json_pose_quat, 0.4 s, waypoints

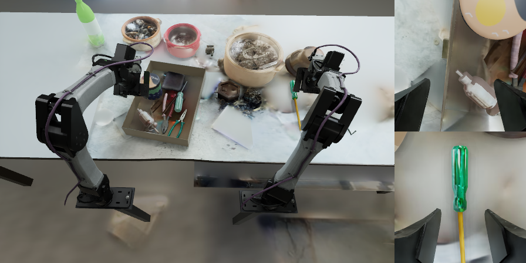R 481 -500 73, 64 -2 -77, -7 -100 -3, 59. L 405 228 108, 46 -1 -89, -5 -100 -1, 86. Camera -150 -46 845, 46 1 -89, 2 -100 0
{"right": {"position": [0.481, -0.500, 0.073], "rotation": [0.002, -0.939, 0.038, -0.342], "gripper": 0.059}, "left": {"position": [0.405, 0.228, 0.108], "rotation": [0.001, -0.971, 0.024, -0.238], "gripper": 0.086}}

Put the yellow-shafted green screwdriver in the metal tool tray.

{"right": {"position": [0.481, -0.501, 0.066], "rotation": [-0.005, -0.939, 0.044, -0.342], "gripper": 0.060}, "left": {"position": [0.439, 0.382, 0.127], "rotation": [-0.011, -0.967, 0.047, -0.249], "gripper": 0.087}}
